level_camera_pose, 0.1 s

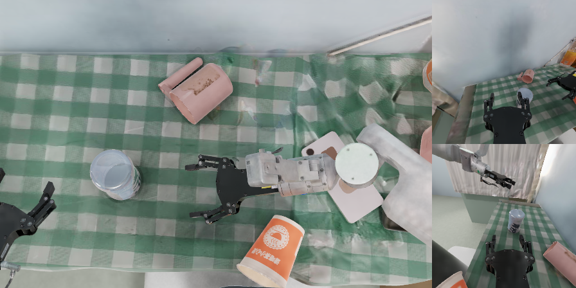R -30 814 138, -95 31 -9, -11 -6 99, 69. L -280 725 130, 26 30 92, 96 1 -27, 70. Camera 928, 0 97 26, 100 0 0
R492704285405531491489494599069 L430681283526530592596501473070

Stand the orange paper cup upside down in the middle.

R498704284407534487484492598070
